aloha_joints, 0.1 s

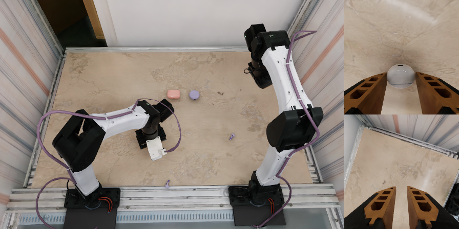R joints 7 105 113 -90 22 76, 360 -325 249, 18 -37 -91, -94 -33 -5, 19. L joints -46 101 63 -53 0 111, 209 88 44, 0 0 -100, -37 93 0, 49. Camera -177 17 950, 49 -1 -87, -2 -100 1
[-0.804, 1.758, 1.102, -0.919, 0.007, 1.941, 0.53, 0.122, 1.831, 1.969, -1.568, 0.389, 1.324, 0.20]

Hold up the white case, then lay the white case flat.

[-0.819, 1.776, 1.077, -0.875, 0.007, 1.988, 0.07, 0.122, 1.831, 1.969, -1.568, 0.389, 1.324, 0.20]
